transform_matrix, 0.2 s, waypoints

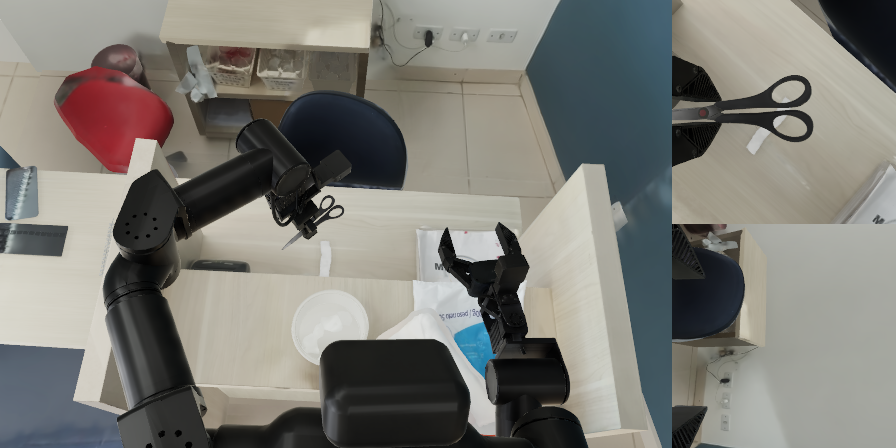R 480 -214 403, 96 17 -24, 17 -99 -3, 103. L 500 128 286, 9 -7 -99, -76 -65 -2, 19. Camera -2 58 1432, 41 0 -91, 5 -100 2
right matrix: 0.245 0.166 0.955 0.480 0.015 -0.986 0.168 -0.214 0.969 -0.026 -0.244 0.403; gripper: 0.103
left matrix: 0.649 -0.756 0.086 0.500 -0.753 -0.655 -0.065 0.128 0.106 -0.023 -0.994 0.286; gripper: 0.019

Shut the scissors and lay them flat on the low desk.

left matrix: 0.812 -0.574 0.105 0.517 -0.569 -0.819 -0.076 0.134 0.130 0.002 -0.992 0.236; gripper: 0.000
